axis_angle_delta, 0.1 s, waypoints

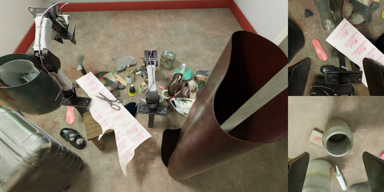R 485 -202 86, 22 7 -97, 15 -99 -4, 87. L 281 320 614, 47 -1 -88, -1 -100 1, 87. Camera -515 -279 1264, 54 6 -84, 11 -99 0

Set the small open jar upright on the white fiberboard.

right position: 0.7 -0.1 -3.1; rotation: -0.61 -0.31 0.73 0.7
